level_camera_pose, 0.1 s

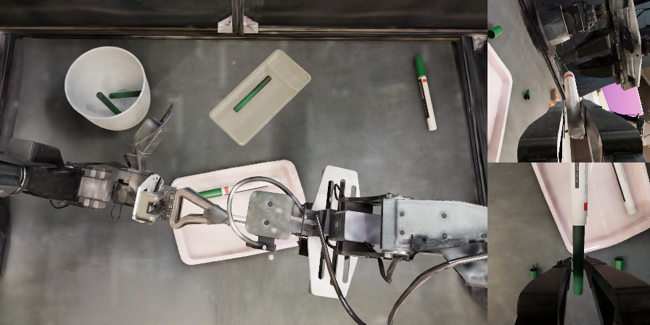R 94 585 47, -23 97 4, 17 0 99, 9. L -22 580 69, 98 1 -18, -4 -97 -24, 13. Camera 703, 1 97 25, 100 -1 0
R523646262477597504517500599009 L495645267598501482496403476013

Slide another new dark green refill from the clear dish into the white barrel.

R523646262481598503517500599000 L495644267598500482496403476000
